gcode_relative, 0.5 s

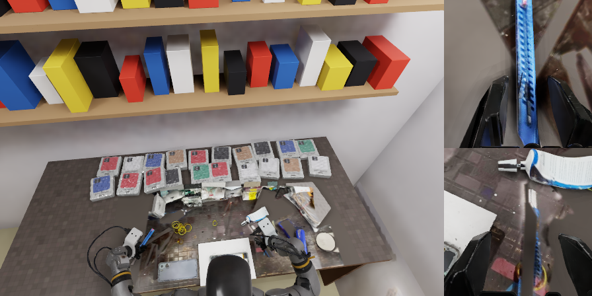R 275 -135 62, 49 32 -81, 54 -84 -1, 59. L 235 385 15, 52 -24 -82, -41 -91 1, 32. Camera -84 19 1079, 64 2 -77, 3 -100 0

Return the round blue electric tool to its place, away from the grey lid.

T1 G91 G1 X-12.8 Y-108.1 Z1.6 A-0.3 B0.3 C-20.0 S60.3
T2 G91 G1 X0.0 Y0.0 Z0.0 A0.0 B0.0 C0.0 S32.9
